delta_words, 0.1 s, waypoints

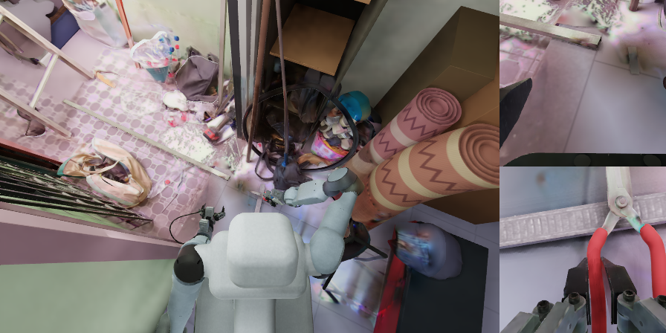R 125 1530 334, -39 91 13, 32 0 95, 12. L -187 1362 273, 11 61 79, 99 -2 -12, 101. Camera 1643, 1 94 35, 100 -1 0

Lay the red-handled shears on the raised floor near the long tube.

R left 40 near 1 cw 2 tipleft 1 close 12
